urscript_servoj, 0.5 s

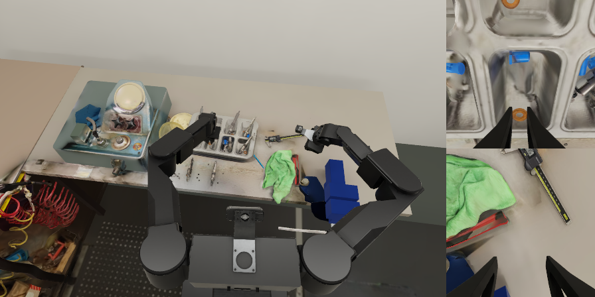R joints -80 51 91 -75 -60 37 51, 542 -306 148, 33 15 -93, 88 -39 25, 49. L joints 75 -13 -97 44 95 23 -72, 600 142 55, -2 -1 -100, -14 -99 1, 14. Camera -126 38 1175, 52 3 -85, 4 -100 -1
servoj([-1.4032, 0.8875, 1.5813, -1.3021, -1.0510, 0.6417, 0.8816]) # right
rq_move(131) # right
servoj([1.3139, -0.2343, -1.6900, 0.7752, 1.6626, 0.4008, -1.2558]) # left
rq_move(219) # left

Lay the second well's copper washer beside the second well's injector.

rq_move(128) # right
servoj([1.3564, -0.2303, -1.6840, 0.7734, 1.6568, 0.3935, -1.2634]) # left
rq_move(237) # left
